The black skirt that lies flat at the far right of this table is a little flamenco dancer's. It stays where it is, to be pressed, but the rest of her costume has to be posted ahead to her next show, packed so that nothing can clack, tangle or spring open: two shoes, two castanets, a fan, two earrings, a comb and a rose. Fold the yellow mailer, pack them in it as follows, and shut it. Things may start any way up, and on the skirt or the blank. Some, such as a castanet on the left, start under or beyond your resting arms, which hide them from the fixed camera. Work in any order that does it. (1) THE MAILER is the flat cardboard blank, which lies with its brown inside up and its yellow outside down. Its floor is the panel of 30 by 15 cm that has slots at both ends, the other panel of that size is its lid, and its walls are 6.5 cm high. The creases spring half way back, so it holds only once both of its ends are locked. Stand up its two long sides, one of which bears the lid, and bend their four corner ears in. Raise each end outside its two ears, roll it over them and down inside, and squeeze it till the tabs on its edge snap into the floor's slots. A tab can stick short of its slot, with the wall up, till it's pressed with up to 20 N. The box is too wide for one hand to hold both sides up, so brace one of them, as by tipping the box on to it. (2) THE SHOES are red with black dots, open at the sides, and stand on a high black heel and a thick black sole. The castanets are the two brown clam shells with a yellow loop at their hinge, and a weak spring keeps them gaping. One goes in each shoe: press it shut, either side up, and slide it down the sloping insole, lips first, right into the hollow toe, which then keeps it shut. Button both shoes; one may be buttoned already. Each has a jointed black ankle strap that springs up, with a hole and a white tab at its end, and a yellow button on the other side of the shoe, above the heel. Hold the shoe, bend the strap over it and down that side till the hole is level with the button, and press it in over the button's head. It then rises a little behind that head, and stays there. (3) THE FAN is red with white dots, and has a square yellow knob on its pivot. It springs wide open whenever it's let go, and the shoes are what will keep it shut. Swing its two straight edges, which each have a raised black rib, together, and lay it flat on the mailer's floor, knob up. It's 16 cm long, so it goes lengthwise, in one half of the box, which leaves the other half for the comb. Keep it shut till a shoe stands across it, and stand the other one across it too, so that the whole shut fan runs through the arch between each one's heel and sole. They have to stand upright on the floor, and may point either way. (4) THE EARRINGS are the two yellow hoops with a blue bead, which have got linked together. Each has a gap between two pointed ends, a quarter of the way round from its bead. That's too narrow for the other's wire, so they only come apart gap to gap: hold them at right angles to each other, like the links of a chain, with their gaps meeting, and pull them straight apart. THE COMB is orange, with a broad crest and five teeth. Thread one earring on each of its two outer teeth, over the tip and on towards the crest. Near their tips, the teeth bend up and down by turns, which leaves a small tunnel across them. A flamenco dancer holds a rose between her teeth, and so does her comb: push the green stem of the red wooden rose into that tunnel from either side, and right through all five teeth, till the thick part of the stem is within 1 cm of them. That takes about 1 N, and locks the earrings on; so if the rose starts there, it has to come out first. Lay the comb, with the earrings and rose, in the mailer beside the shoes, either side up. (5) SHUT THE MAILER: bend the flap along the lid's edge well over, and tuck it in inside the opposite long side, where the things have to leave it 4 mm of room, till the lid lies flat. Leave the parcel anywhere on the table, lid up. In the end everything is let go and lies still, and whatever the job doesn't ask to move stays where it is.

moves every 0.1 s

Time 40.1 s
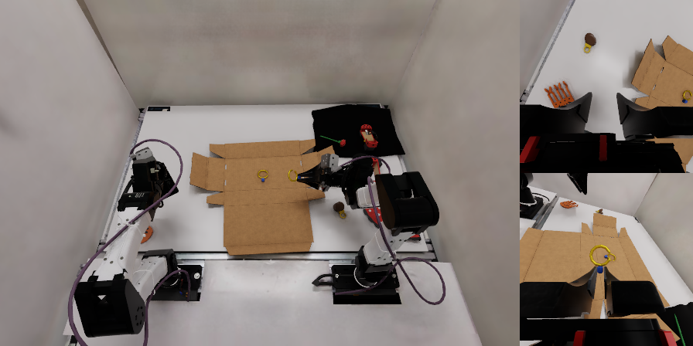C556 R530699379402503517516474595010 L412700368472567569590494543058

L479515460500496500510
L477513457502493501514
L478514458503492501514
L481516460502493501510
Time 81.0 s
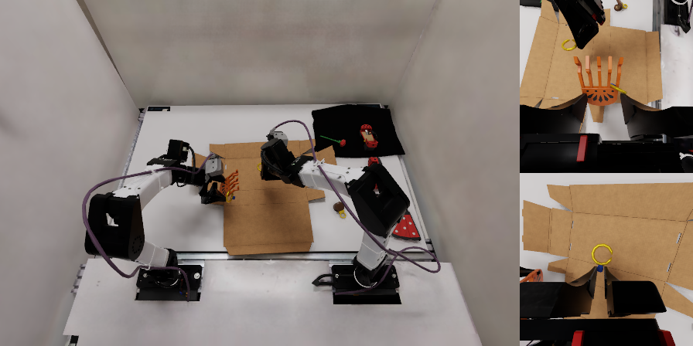C556 R501709391463567565593529523011 L468703372587548509510502400070

R483457495512474513490
R483456494514474513490
R483455493515474513490
R483454493517473513490
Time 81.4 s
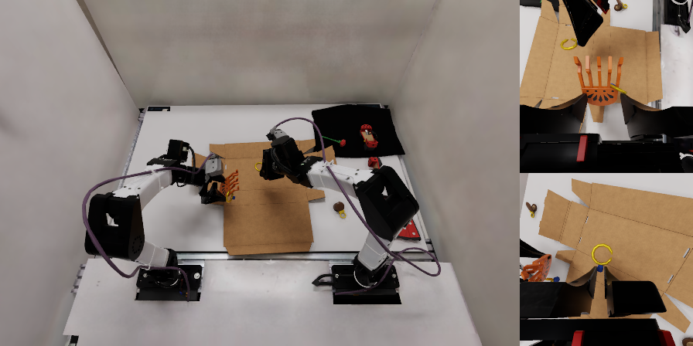C556 R500707390448562559586533539011 L468703372587548509510502400070

R483453494518473513490
R484452493519473513490
R485452492520473513490
R485452491522473513490
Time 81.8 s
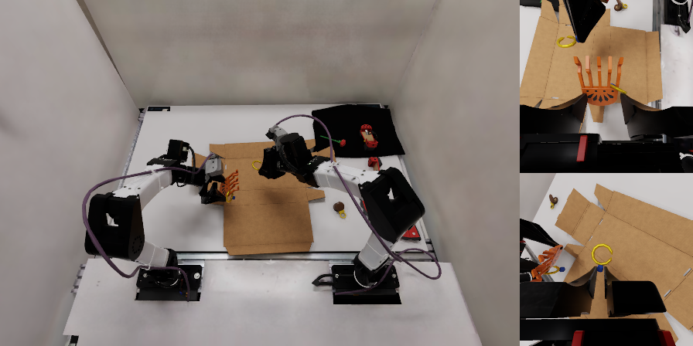C556 R498702389431552551571535560011 L468703372587548509510502400070

R486452491523473513490
R486452490524473513490
R486451490525473513490
R487451489526473513490
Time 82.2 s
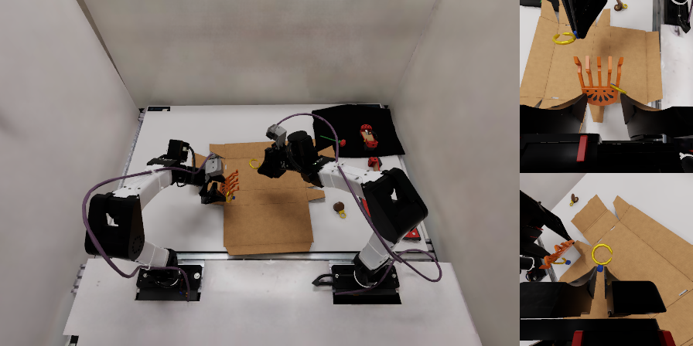C556 R497698388420543542557532575011 L468703372587548509510502400070

R488451488527473513490
R489451487527473513490
R489452486528473513490
R490453485529473513490
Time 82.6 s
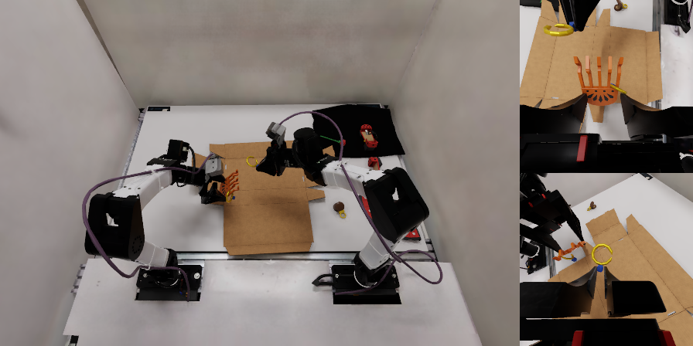C556 R495692387409529529535522591011 L468703372587548509510502400070

R490458485529473512490
R491463484528473512490
R490470485527474511490
R489476487525476510490
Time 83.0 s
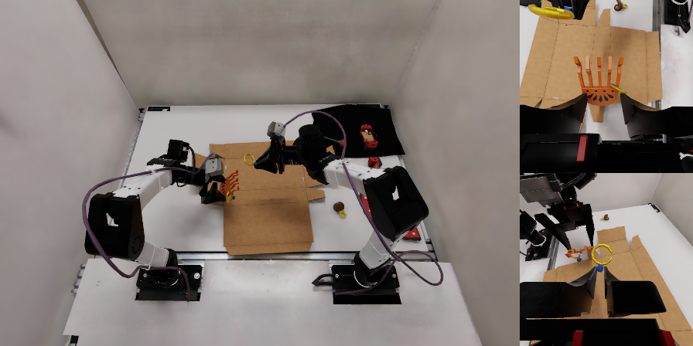C556 R494686385402517513515506599011 L468703372587548509510502400070

R486486489517481506490
R484491492511487504490
R484490494508491503490
R485490496506493502490
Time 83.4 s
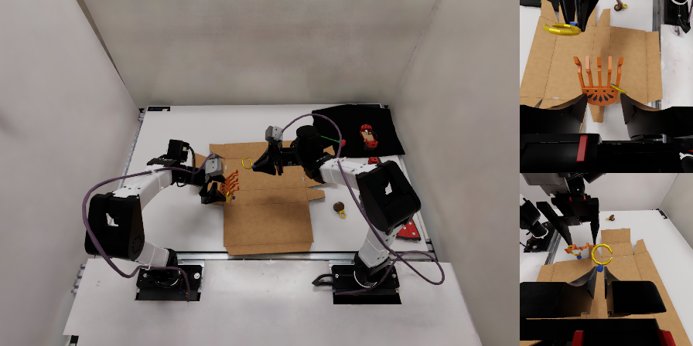C556 R492690384402516506506502600011 L468703372587548509510502400070

R484489495506494502490
R484488495505494502490
R486490494504494502490
R487492495503495502490
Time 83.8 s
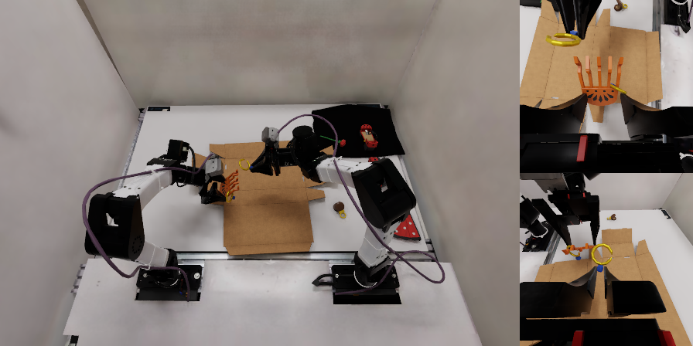C556 R490691385402517504505502600011 L468703372587548509510502400070

R487492495503495501490
R487491495503495501490
R487487495504496502490
R490486495505496502490
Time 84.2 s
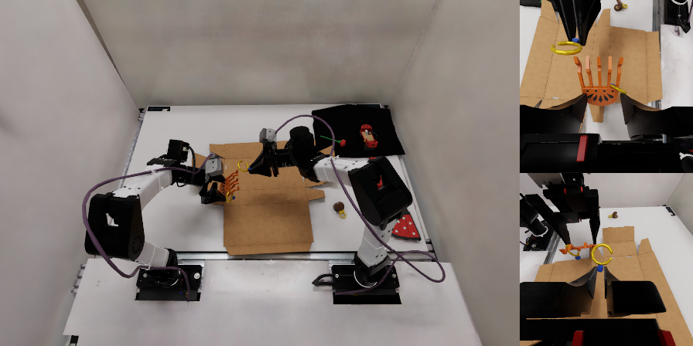C556 R489693384402518503504504600011 L468703372587548509510502400070

R491485495505497502490
R492485496505497502490
R492485496505497503490
R492485496505497503490
R492485496505497503490
R492485496505497503490
R492485496505497503490
R492485496505497503490
R492485496505497503490
R494485498505497503490
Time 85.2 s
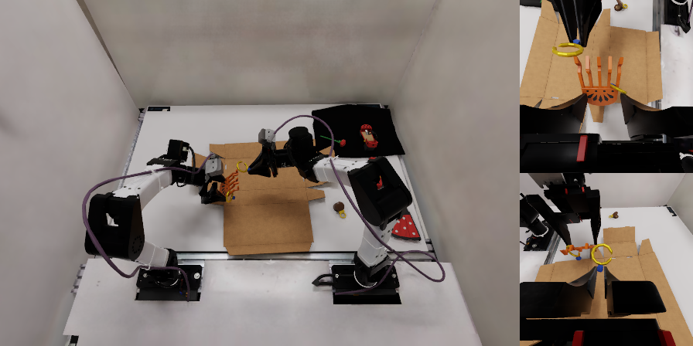C556 R488693384402518502503504600011 L468703372587548510510502401069

R494486498505497503490
R495488497504497502490
R497490497503498502490
R499491498503498502490
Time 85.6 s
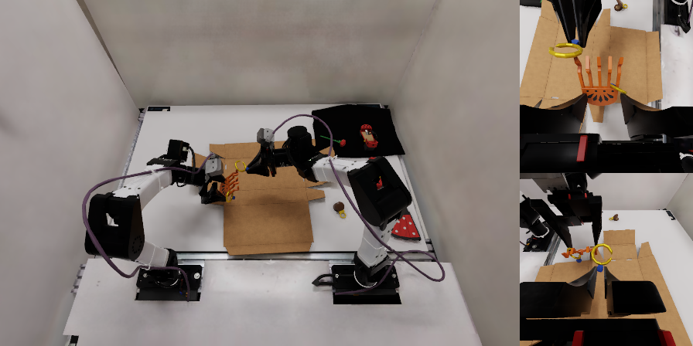C556 R487692384402517502502502600011 L468703372587548510510502401069

R499492498503498502490
R499492498503498502490
R499492498503498501490
R499492498502498501490
R499492498502498501490
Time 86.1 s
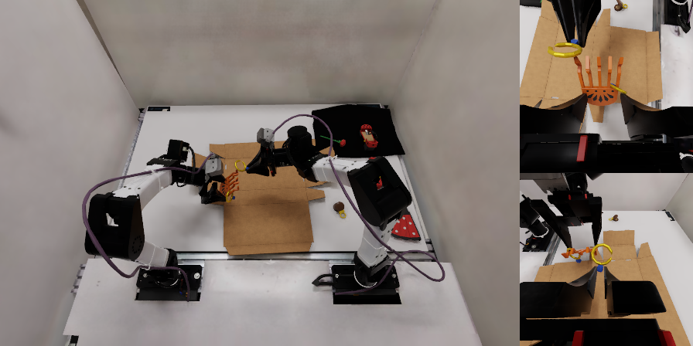C556 R487692384401517502502501600011 L468703372587548510510502401069

R499493498
R500494497
R500494497
R500494497
R500494497
R500494497
R500494497
R500494497
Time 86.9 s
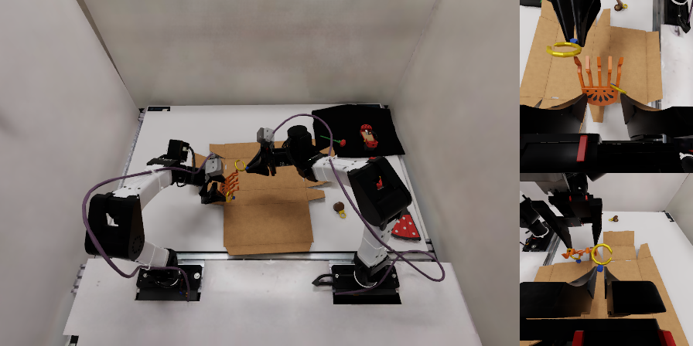C556 R486691384401517501501501600011 L468703372587548510510502401069

R500494498
R500495498
R500496498
R500496499
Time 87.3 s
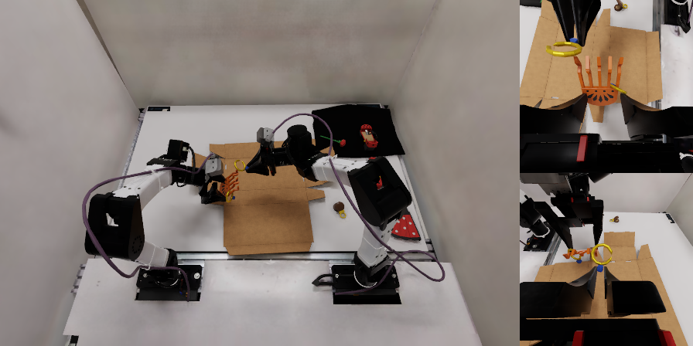C556 R486691384401517500500501600011 L468703372587548510510502401069

R501497499
R500496499
R501497499
R501497499
R500496499
R500496499
R500496499
R501496499
R501497499
R500496499
R500496499
R500496499
R501496499
R501496499
R500497499
R500498499
R500498500
R500498500
hold
hold
R501498500
hold
R500498500
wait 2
R500500499
R499502499
R498504499
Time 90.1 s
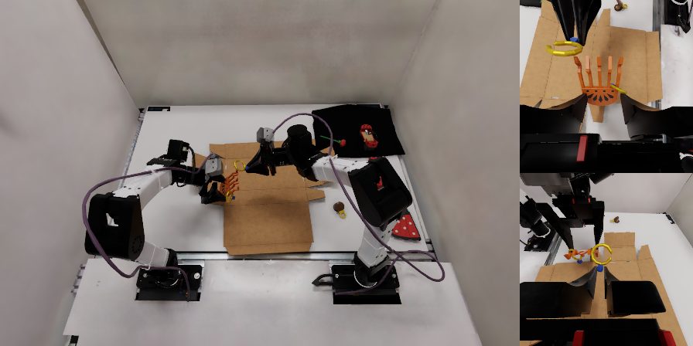C556 R486690383401517500500500600011 L468703372587548510510502401069

R498506499499500499490
R497508500
R496510501498500499490
R495512501
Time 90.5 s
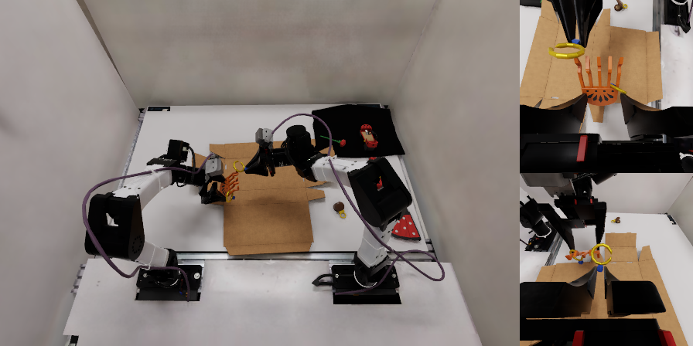C556 R485690383401516499499500600011 L468703372587548510510502401069

R494514502497499499490
R490519502497499498490
R488523503496498497490
R487525501496498497490
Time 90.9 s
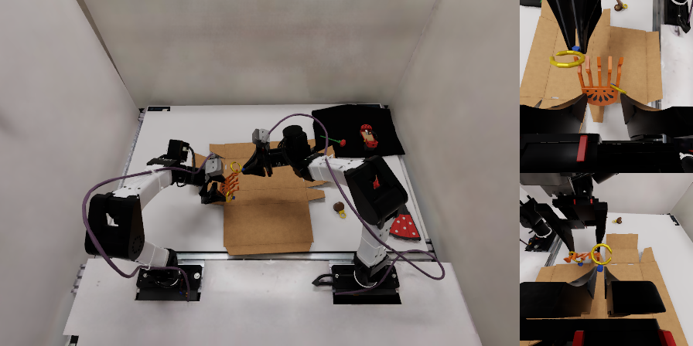C556 R483691383401517497497501600011 L468703372587548510510502401069

R491522501496499497490
R494522501496500497490
R493522501496499497490
R492524500496499497490
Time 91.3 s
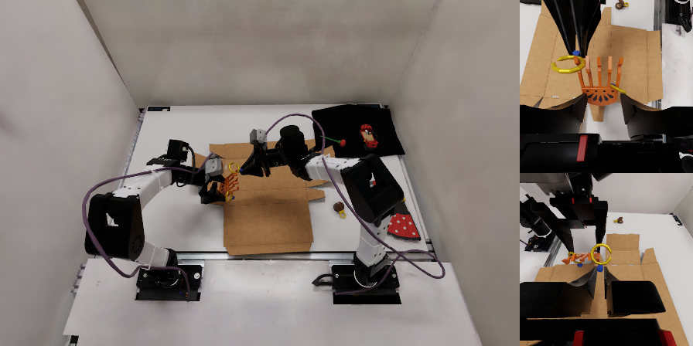C556 R481693383402517496496501600010 L468703372587549510511502401069

R490526500495499497490
R490528498495499497490 L502499499
R490528497495499496490 L503498499
R491526497495499496491 L504497498
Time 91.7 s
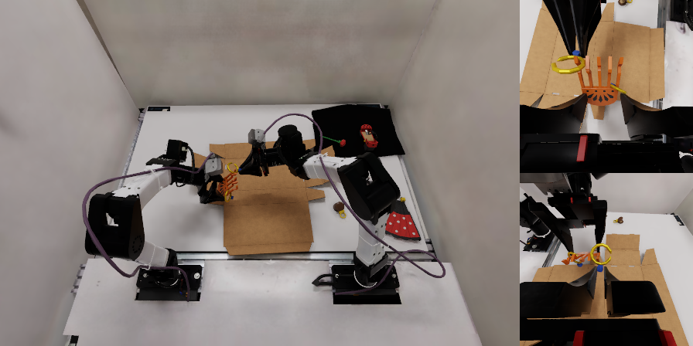C556 R480694384402517495495502600010 L466704373585551512513502401069

R493525496495499496491 L505496498501502497490
R493524495496499496491 L506495497501503497490
R494524495496500497491 L506495497501503497490
R494524495496500497491 L506495497501503497490
R494524495496500497491 L506495497501503497490
R494524495496500497491 L506495497501503497490
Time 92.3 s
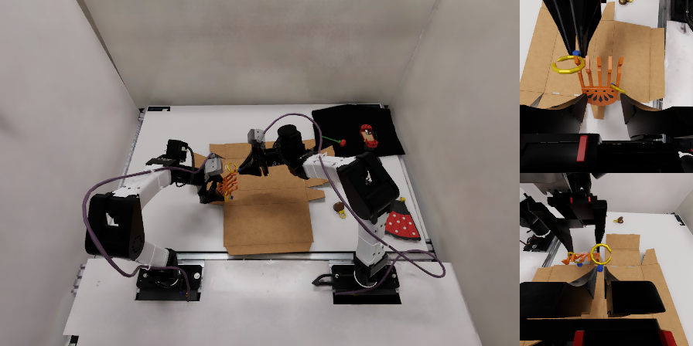C556 R480694384402517495495502600010 L466704373585551512513501401069

R494524495496500497491 L506495497501503497490
R495523495496500496491 L506495497501503496490
R496519494496500496491 L508493498502504495490
R497517495497500497491 L509491499503504494490
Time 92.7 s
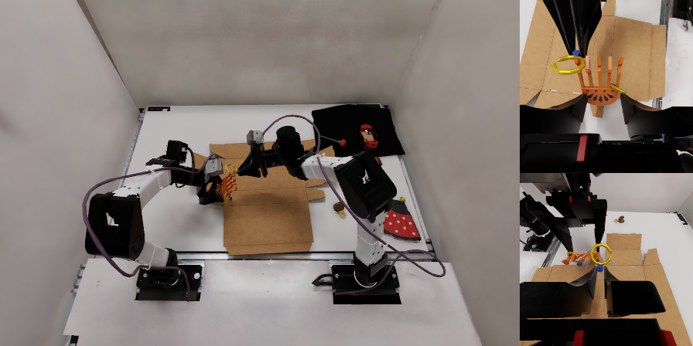C556 R479696384402517494494503600010 L465705372584553512514500401069

R497516495497500497491 L509490499503504494490
R497516495497500497491 L509490499503504494490
R497516495497500497491 L509490499503504494490
R498516495497500497491 L509490499503504494490
R497516495497500497491 L509490499503504494490
R498516495497500497491 L510490499503504494490
R498516495497500497491 L510490500503504494490
R498516495497500497491 L509490500503504494490
R497516495497500497491 L509490500503504494490
R498516495497500497491 L509490500503504494490
R503510496498501497491 L509490500503504494490
R509505497499502498491 L509490500503504494490
R514499497499504498491 L509490500503504494490
R520495498500505499491 L509490500503504495490
R521494499500505499491 L508491500503503495490
R520496502500505499491 L504494501502502498490
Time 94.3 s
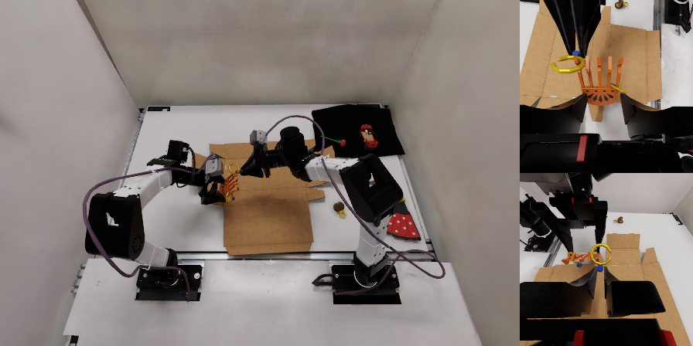C556 R481693383401517496496502600010 L468703372587549510511501401069

R516500503499504499491 L500497502
R513503504499503498491 L497500502
R512505505498503498491 L496501503500498502490
R511505505498503498491 L495501503500498503490
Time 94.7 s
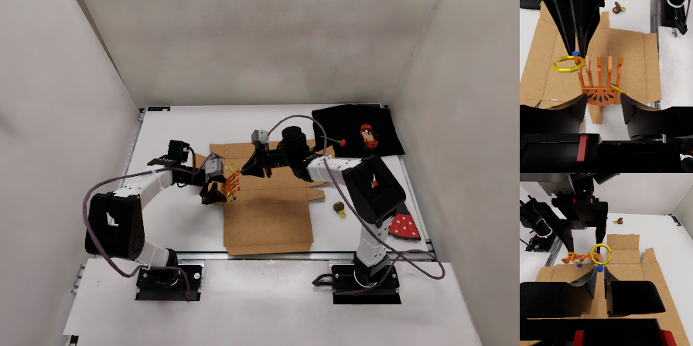C556 R482692382401516496496501600010 L469702371588546508509501400069

R511505505499504498491 L495501503500498503490
R511505505499504498491 L495502504500498503490
R511505505499504498491 L495502504500498503490
R511505504498503498491 L495502504500498503490
R511505504498503498491 L495502504500498503490
R511505504499503498491 L495502504500498503490
R511505505499504498491 L495502504500498503490
R511505505499504498491 L495502503500498503490
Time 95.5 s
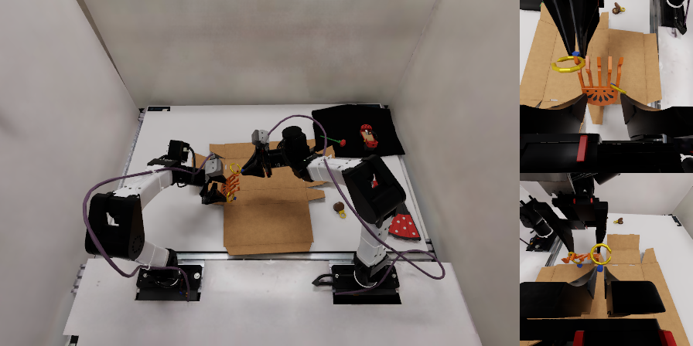C556 R482692382401516496496501600010 L469702371588546508508502400069

R511505505499504498491 L495502503500497503490
R511505505499504498491 L495501503500497503490
R511505504499503498491 L495501503500497503490
R509504503499503498491 L495502503500497503490
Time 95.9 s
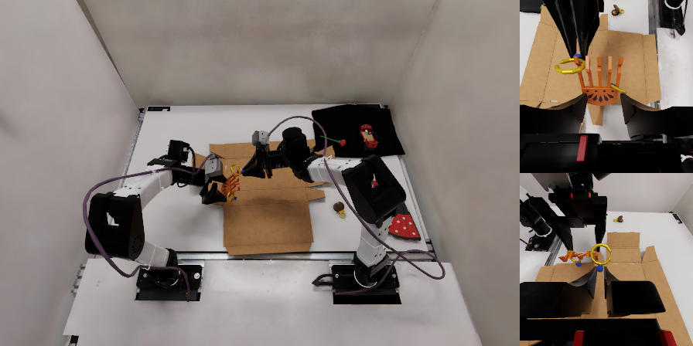C556 R483693382401517497497502600010 L469702371589545508508502400069

R507500504 L494503504500497504490
R507499504 L492505504499496506490
R507498504 L490508505499495507490
R507497504 L489511504498495508490
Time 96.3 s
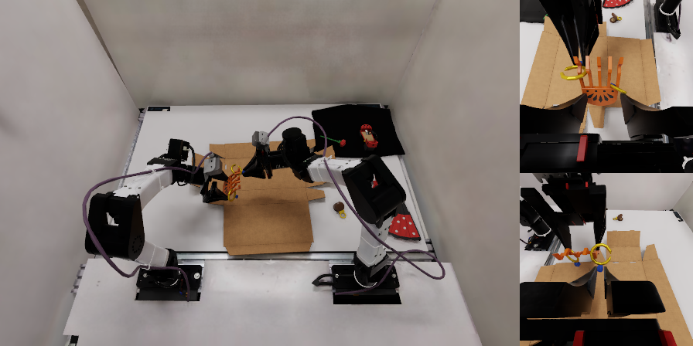C556 R483694382402518497498503600010 L471700371591541507506503400069

R507497504 L489512503498494508490
R507497504 L488513503498494509490
R507497504 L488513503497494509490
R506497504 L488513503497494509490
R506497503 L488513503497494509490
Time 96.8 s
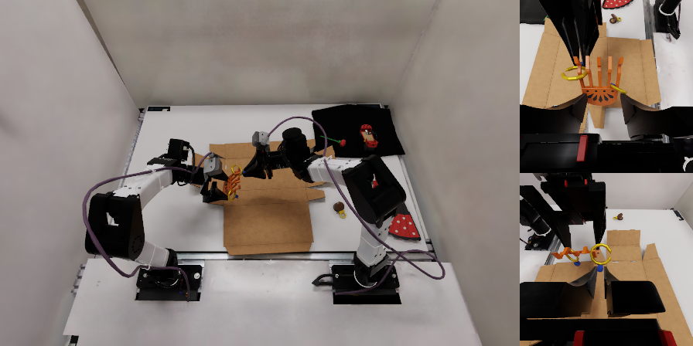C556 R484695382402518498498503600010 L471699371591541506505504400069

R505496503 L488513503497494509490
R504495503 L488513503497494509490
R504495503 L488513503497494509490
R504495503 L488513503497494509490
R502498504 L489513503497494509490
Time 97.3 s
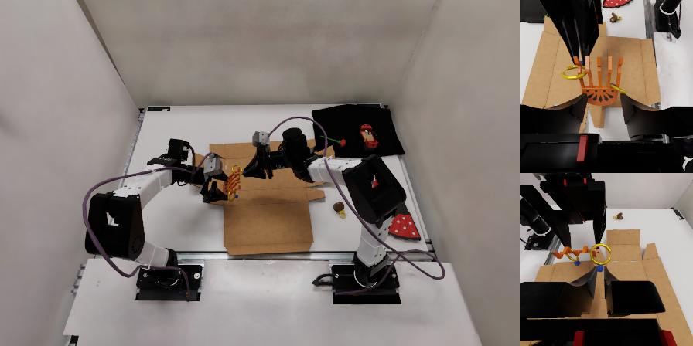C556 R484695382402518498498503600010 L471700371591542507506504400069

R500500504500500500491 L490512502497495508490
R497503505 L492510502498496507490
R495506505499499500491 L493508501498496506490
R493508505 L493508502499496505490
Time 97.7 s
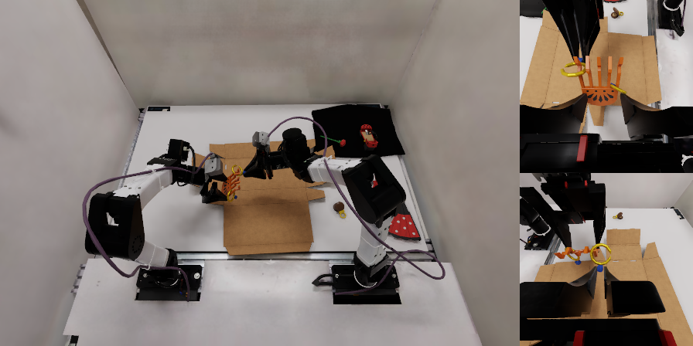C556 R484696382402519498498504600010 L470701372589545508507503400069

R491509506499499500491 L494507502499497505490
R491507506499499500491 L494506501499497504490
R490507506 L495506501499497504490
R492505506 L495505501499497504490
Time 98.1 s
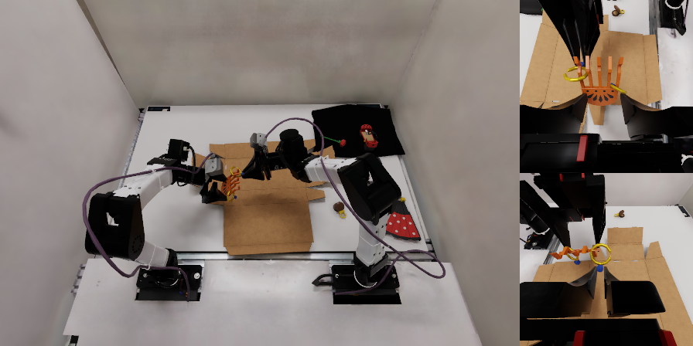C556 R482698382402519496497505600010 L470701372589545508508503400069

R491506505499499500491 L495506501499497504490
R491505506 L495505501499498503490
R491504506 L495505501499498503490
R493503505 L495505501499498503490
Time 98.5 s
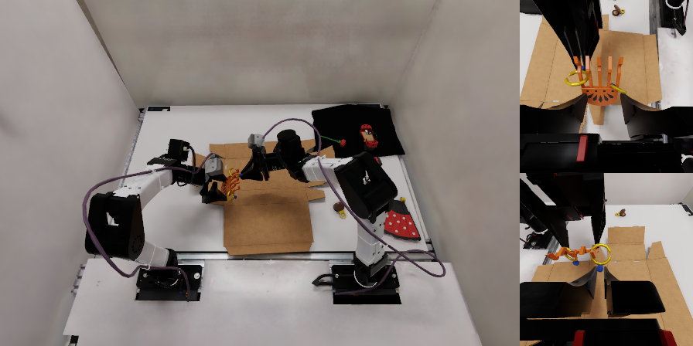C556 R481700383402520495496506600010 L469701372589546508508503400069

R495501505 L495505501499497503490
R495500505 L495505501499497503490
R495500505 L495505501499497503490
R496500505 L495505501499498503490
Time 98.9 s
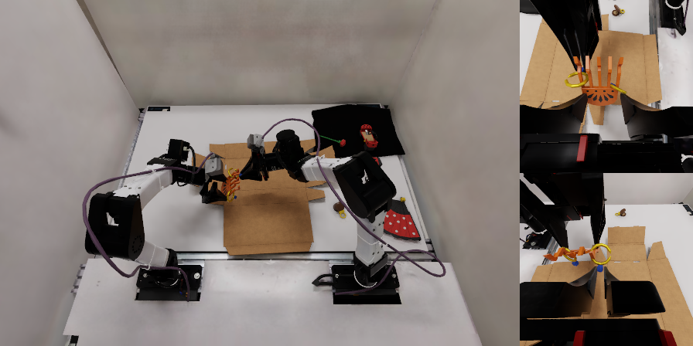C556 R480700383402520495496506600010 L469701372589546508508503400069

R497499504 L495505501499498503490
R497499504 L495505501499498503490
R497499504 L495505501499498503490
R497499504 L495505501499498503490
R497499504 L496505501499498503490
R497499504 L496504501499498503490
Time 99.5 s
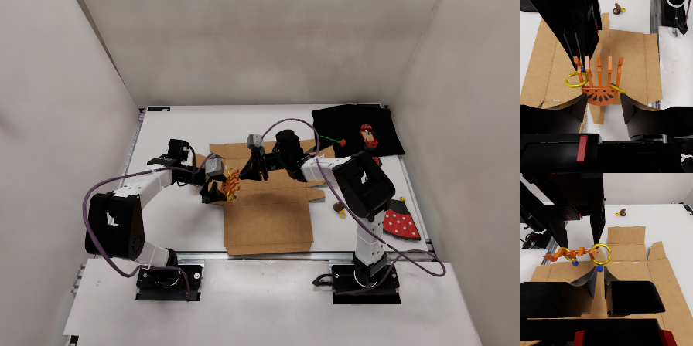C556 R480700383402520495496506600010 L469702372588547509508503400069

R498498503 L496504500499498502490
R499498502 L497503500
R499497502 L497503500
R499497502 L497503500
R499497502 L497503500
R499497501 L497503500
R500497502 L497503500
R500497502 L497503500
R499497501 L498503499
R500497502 L498502499
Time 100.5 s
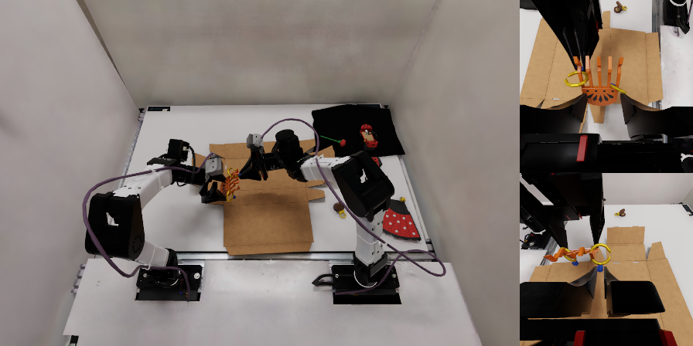C556 R480700384402520495496506600010 L469702372588547509509503400069

R500498501 L499502499
R500498501 L499502499
R500498501 L499502499
R500498501 L499502499
R500498501 L499502499
R500498501 L499502499
L499502499
L499502499
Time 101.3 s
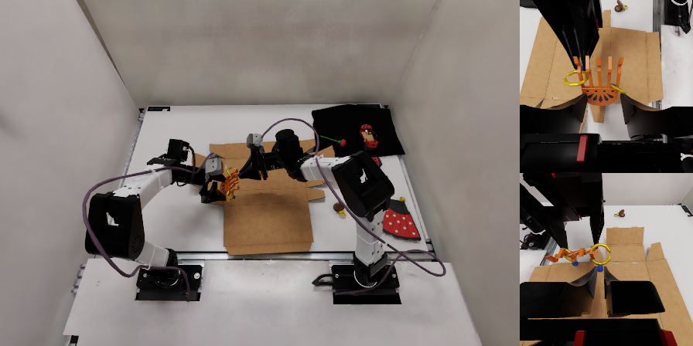C556 R479700384402519495496506600010 L468702372587548510510502401069

L500501498
L500501498
R500500500500499500514 L500501498
L500501498
L500501498
R500501498499499499492 L500501498
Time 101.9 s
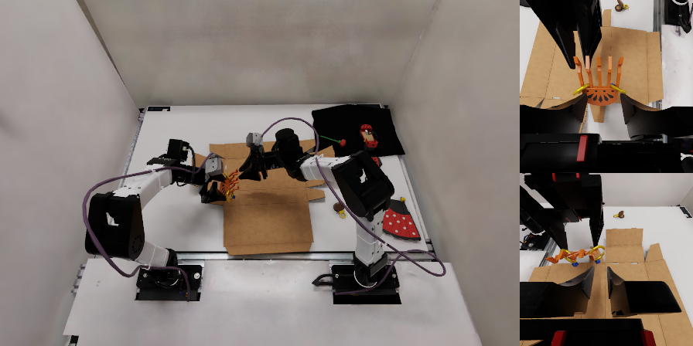C556 R479699384402519495496505600022 L468702372587548510510502401069

R500502497499499499490 L500501498
R501502497499499499493 L500501498
R501503497 L500501498
R502503497
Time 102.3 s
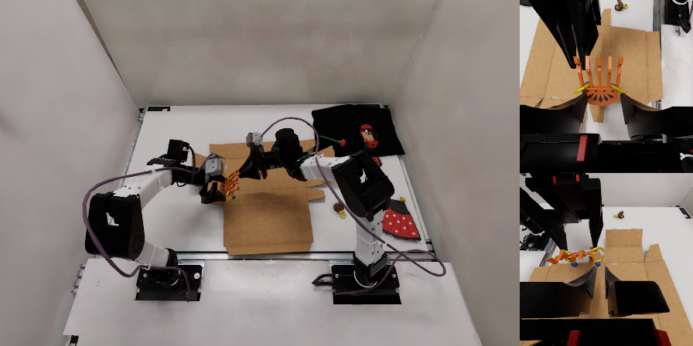C556 R479699384402519495496505600013 L468703372587548510510502401069

R501503497
R502503497499500499513
R501503497499499499513
R501503497499500499509
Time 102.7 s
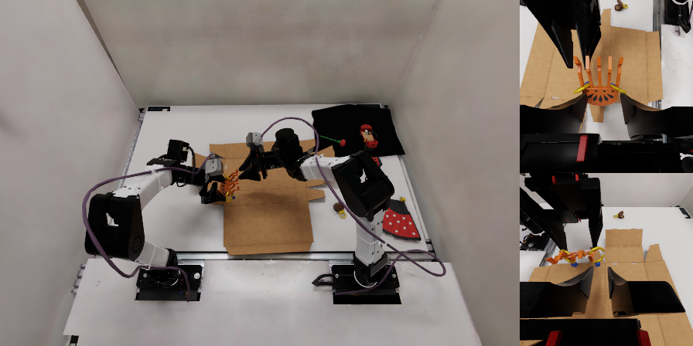C556 R479699384402519495496505600026 L468703372587548510510502401069

R502503498
R502503498
R502503498
R516504498498503498500
R532504499497506498500
R531504498497506498500
R538497505500509497500
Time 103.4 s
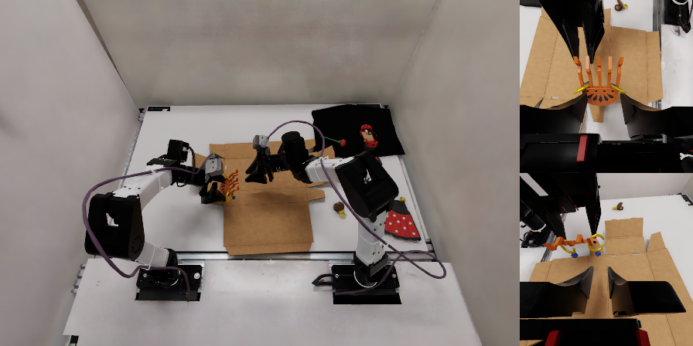C556 R486703384402521499501509600026 L468703372587548510510502401069

R538490509503510497500
R537492507502509496500
R541498512503511493500
R542503515503512491500
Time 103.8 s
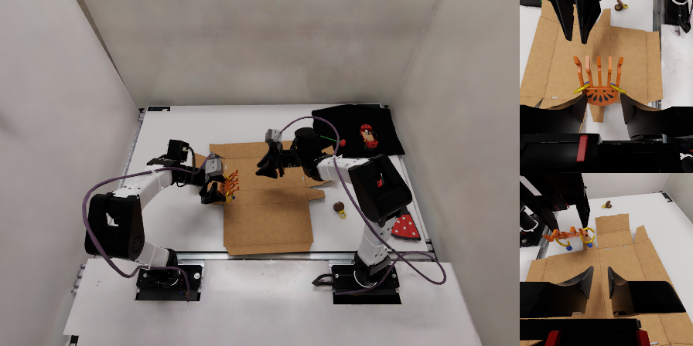C556 R496699389403523510511506599026 L468703372587548510510502401069

R544507515503513489500
R546508516503513488506
R547507517504513487506
R546508516503512487500
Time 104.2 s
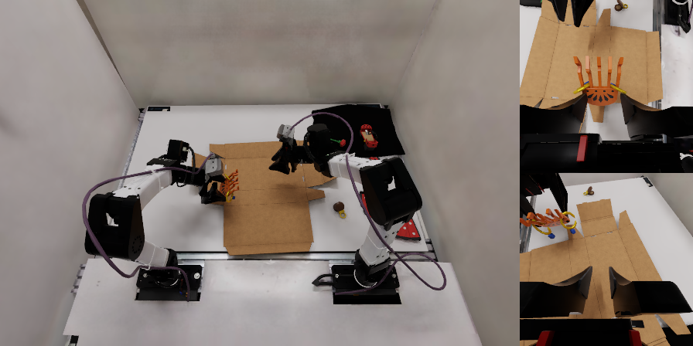C556 R508701396408532523525501597031 L468703372587548510510502401069

R546507516503512486500
R546504518503511486500
R545501519504510486500
R545497521505509486500
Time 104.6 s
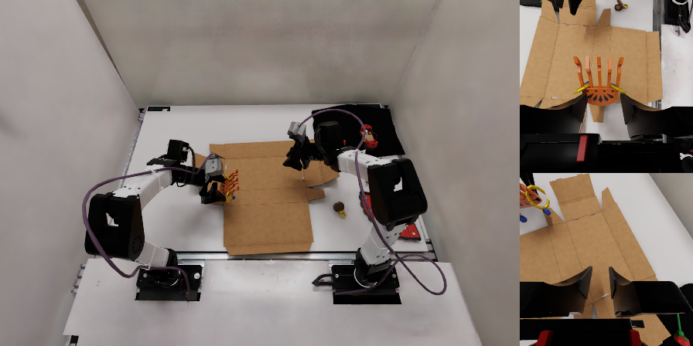C556 R522704403416542534536497593031 L468703372587548510510502401069

R545497520504509485500
R544498518503508485500
R545499518502507485507
R545502518501506484507
